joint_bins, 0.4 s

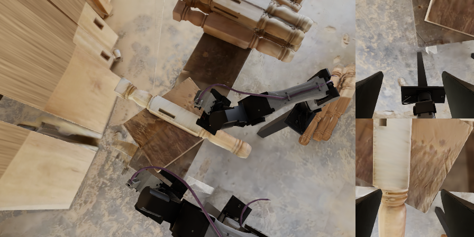R joints 55 111 109 -54 29 33, 323 35 217, 67 12 -73, 21 -98 3, 87. L joints 12 85 111 -87 5 10, 275 358 321, 48 0 -88, 0 -100 0, 87. Camera 271 290 1239, 12 -17 -98, -80 -60 0

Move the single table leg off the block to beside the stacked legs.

135 149 146 133 135 130 255 128 128 128 128 128 128 255
